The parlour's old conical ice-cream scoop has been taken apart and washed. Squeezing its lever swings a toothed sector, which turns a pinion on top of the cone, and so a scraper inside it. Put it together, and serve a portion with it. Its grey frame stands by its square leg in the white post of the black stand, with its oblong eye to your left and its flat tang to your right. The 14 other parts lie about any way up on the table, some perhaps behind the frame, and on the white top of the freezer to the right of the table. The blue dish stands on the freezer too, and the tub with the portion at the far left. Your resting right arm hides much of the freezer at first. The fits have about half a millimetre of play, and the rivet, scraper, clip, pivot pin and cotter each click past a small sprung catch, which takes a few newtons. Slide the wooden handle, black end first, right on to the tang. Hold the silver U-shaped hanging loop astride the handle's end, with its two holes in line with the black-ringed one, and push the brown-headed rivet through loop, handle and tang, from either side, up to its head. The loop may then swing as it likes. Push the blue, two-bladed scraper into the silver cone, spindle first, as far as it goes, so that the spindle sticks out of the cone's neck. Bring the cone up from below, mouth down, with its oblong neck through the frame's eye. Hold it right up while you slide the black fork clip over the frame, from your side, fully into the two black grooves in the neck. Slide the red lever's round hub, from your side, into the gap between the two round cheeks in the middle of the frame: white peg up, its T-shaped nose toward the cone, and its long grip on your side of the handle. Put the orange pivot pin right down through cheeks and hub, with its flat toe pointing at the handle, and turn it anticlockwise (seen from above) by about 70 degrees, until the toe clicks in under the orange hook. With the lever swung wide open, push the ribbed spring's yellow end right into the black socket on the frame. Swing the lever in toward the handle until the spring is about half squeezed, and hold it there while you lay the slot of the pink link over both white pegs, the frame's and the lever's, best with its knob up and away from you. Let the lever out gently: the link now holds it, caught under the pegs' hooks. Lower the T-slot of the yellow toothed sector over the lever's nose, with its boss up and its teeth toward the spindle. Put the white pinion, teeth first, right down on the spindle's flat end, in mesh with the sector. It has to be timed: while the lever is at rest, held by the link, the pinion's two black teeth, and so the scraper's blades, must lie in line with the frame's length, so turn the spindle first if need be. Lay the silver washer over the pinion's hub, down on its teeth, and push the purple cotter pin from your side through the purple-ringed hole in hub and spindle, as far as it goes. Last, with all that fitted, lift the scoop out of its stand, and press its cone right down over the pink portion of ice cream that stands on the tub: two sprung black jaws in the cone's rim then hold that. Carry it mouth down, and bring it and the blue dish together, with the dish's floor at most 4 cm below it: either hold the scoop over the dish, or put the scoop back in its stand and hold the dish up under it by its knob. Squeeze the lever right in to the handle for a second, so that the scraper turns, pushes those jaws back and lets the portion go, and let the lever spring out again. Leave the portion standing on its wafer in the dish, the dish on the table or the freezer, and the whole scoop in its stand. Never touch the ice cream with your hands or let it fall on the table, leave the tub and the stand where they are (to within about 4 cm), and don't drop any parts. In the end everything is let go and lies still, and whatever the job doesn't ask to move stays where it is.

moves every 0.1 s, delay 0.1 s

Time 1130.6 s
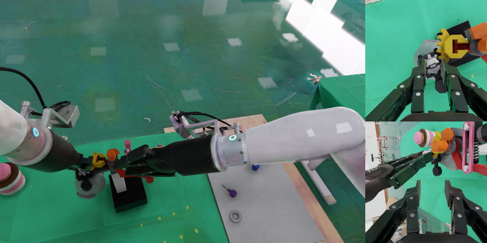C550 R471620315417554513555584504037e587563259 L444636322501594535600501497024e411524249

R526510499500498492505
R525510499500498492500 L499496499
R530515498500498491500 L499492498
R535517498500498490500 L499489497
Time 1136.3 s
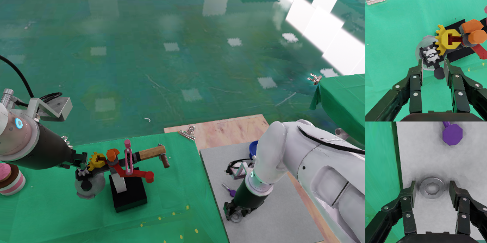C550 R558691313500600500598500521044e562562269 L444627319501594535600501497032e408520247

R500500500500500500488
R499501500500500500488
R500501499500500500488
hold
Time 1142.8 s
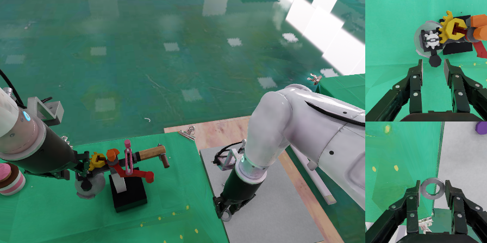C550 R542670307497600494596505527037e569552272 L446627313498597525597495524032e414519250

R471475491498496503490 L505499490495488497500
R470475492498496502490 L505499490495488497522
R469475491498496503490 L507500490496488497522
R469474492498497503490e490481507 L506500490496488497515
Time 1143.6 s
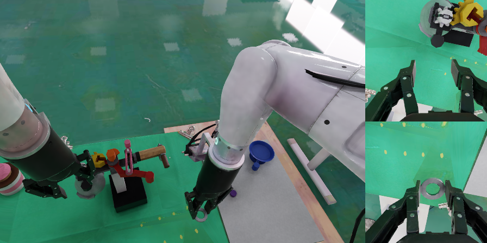C550 R522651300491599489593512534037e562541277 L449627305500599514583493555053e418518252

R471475490499497503490 L506500490495488497500e508494502
R470475489498497503490e486476504 L507500490496488497500e506493501
R481484494499498502490e490478503 L506499489495486497500
R492494501 L507500486494484496500
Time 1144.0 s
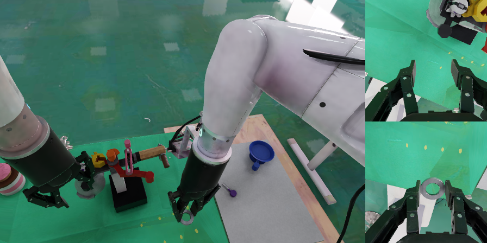C550 R510641295489598485591516537037e558534278 L451627300503600506569493572053e420517252

L508500484493482496500
L509500484493482496500
Re498491501 L510500485493482496500
Re497489501 L509500485493483495500
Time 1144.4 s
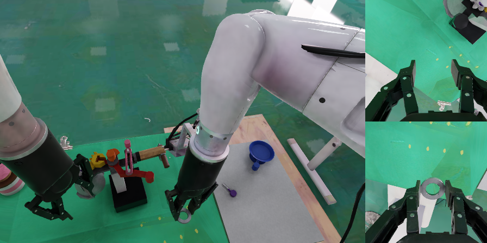C550 R509640295488598486591516538037e557532278 L454627294507600498548498588053e421517253

L510500485492483495500
L510500485492482496500e504498501
L511501486492482496500e504497501
L510500488493482496500
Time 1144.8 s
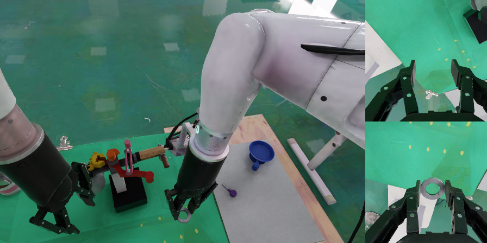C550 R509640296488598486591516538037e557530278 L457628288514599491527505596053e422518253

Re497491500 L510500489492482497500
Re497490500 L510500487491483497500
L512500487491483497500
L512500488492483496500
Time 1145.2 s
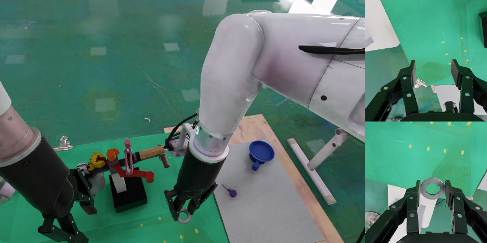C550 R509640296488598486591516538037e557527278 L461627283523596484499517599053e423520254

L512500489492483496500
L511500489491483497500
L512500490490483497500
L514500491491483496500
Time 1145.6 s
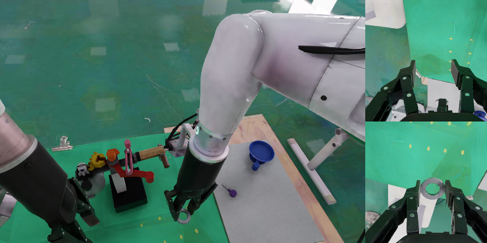C550 R509640296488598486591516538037e557527278 L466627279532592479475529592053e421523253

Re497493500 L514500492491483496500
Re497492500 L512500493491483496500e498505499
L512500493490483497500
L511501494490483497500
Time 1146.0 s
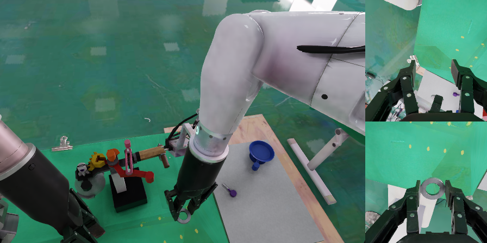C550 R509640296488598486591516538037e556525279 L471627275541588476458542581053e421526253

L512501494490483497500
L511500494490483497500
L511499496490484496500
L511500497490484496500
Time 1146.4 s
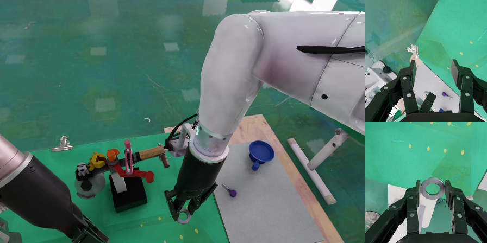C550 R509640295488598486591516538037e556525279 L475628273551582475441555558053e418530252

L511500497489484496500
L511500498490484496500
L511500498489484497500
L510500500489484496500e494511495
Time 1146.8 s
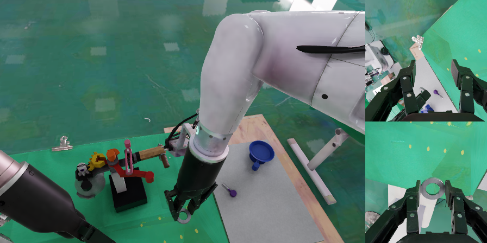C550 R509640296488598486591516538037e556525278 L479628271561575476432566534054e416535250

Re497495500 L510500501489484496500
Re497495500 L508501500488484496500
L509500502489485496500
L509500502488485496500
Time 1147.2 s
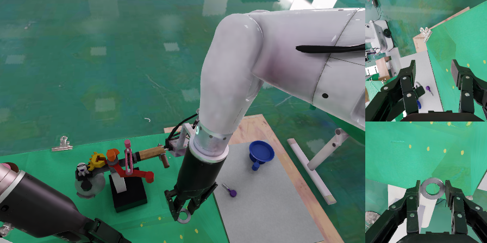C550 R509640296488598486591516538037e556524278 L483628272570568479431573506054e414540248

L509500504488485496500
L508500504488485496500
L509500504488485495500e490512490
L507501506488485496500
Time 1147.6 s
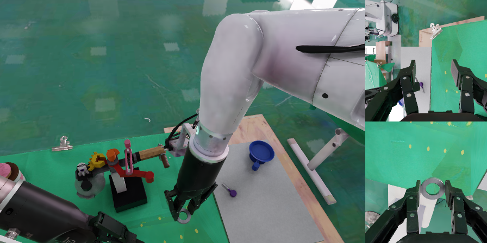C550 R509640295488598486591516538037e556524278 L486628272578560483437575478054e412545246

L507501506488485496500e488512489
L507500507489485495500e486511487
L505503506488485496500
L505503507487485496500
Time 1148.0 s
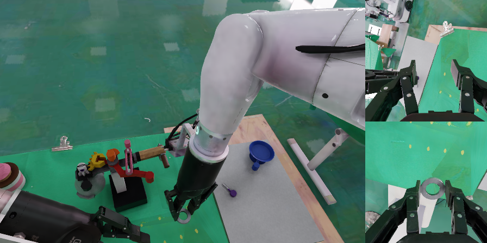C550 R509640296488598486591516538037e556524278 L489629275584553491449572453054e408550242

L506502508487486495500
L506502508488486495500
L506501508488486495500
L505502509487486495500
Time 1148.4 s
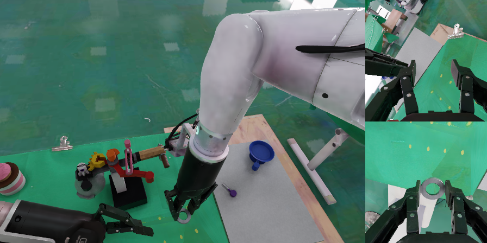C550 R509640296488598486591516538037e556524278 L491630277588547499466563431054e404555237

L505502510487486495500
L505502510487486494500
L503503511487486494500e492516482
L504503510487486495500e492516480
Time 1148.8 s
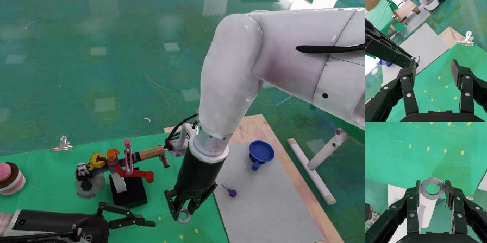C550 R509640296488598486591516538037e556524278 L493631281591540508486550414054e401559232

L504504510488487495500
L503504510487487495500
L503504511486486495500
L503502511487486494500
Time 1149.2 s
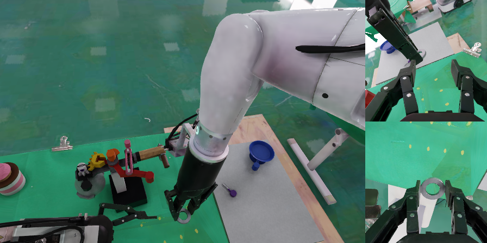C550 R509640296488598486591516538037e556524278 L495632284591537517504534406054e399564226

L502504510487486494500
L503504510487487494500
L503503510487487494500e496513479
L503503510487486494500e497514477
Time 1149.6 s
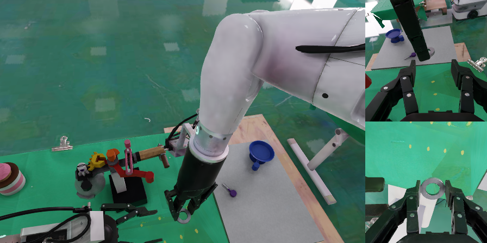C550 R509640296488598486591516538037e556524278 L497634288590533529527511404054e396567219

L505505507492492497500
Re497496500 L506505505496497499500
Re497496500 L507502506499498499500
L507503504499498500500e505507497
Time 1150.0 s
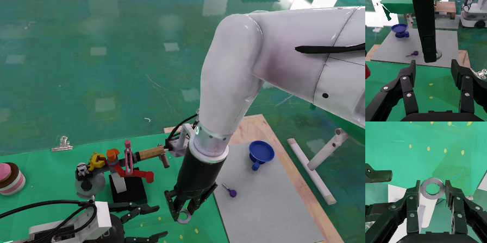C550 R509640296488598486591516538037e556523278 L499635291588532535537500407054e396571214

L508503503498499499500
L508502504499499499500
L507503503
L504501502
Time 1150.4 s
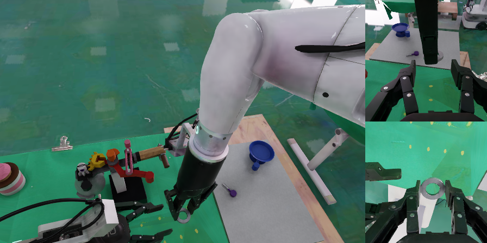C550 R509640296488598486591516538037e556523278 L501636292588532536538498408054e397573214

L502500501
hold
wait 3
L508502503499500501500
L514504505
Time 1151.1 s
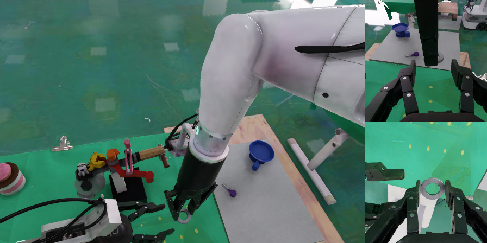C550 R509640296488598486591516538037e556522278 L502637293587533536539498408054e398573214

L514502503500500501500
L511504502
L510505502
L510505502
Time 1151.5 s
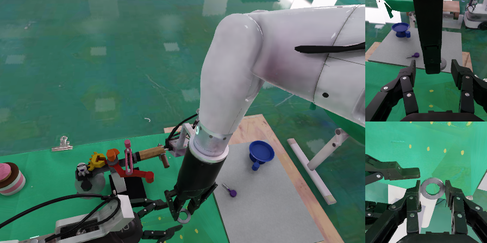C550 R509640296488598486591516538037e556522278 L506637294587534537540498408054e399574215

L507505501
L504503500
L505503500
L506504501
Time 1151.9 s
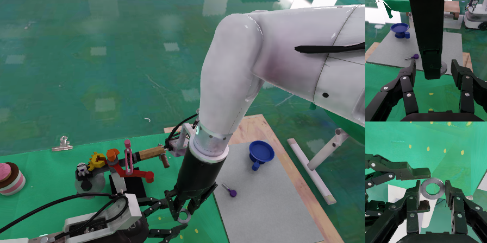C550 R509640296488598486591516538037e556522278 L510638296587533537540498408054e402575217

L507504501
L504504501
L502503500500501501470
L501502499500501501470
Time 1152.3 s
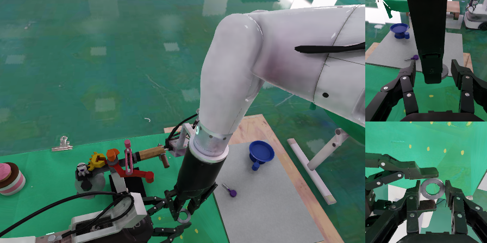C550 R509640296488598486591516538037e556522278 L512639296587533537540497408054e403576218

L500500499500500500479
L500500500500500500487
L500500499500500500487
L499500500500500500487
L500500500
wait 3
R500500499500500500514
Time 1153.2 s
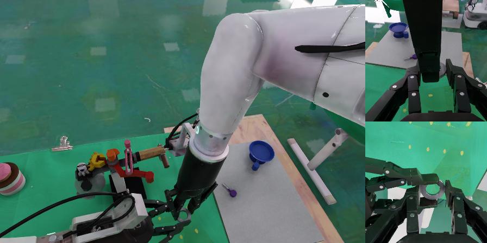C550 R509640296488598486591516538037e556522278 L512640296587534536539497408037e404576218

R500500499500500500512
R500500500500500500509
R501500502
R501500502
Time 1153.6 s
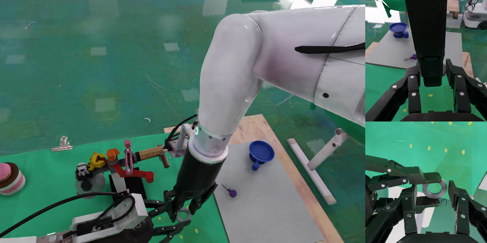C550 R509640295488598486591516538048e556522278 L512640296587534536539497408037e404576218

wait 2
R502490502
R503480503
R502467506
R503460506
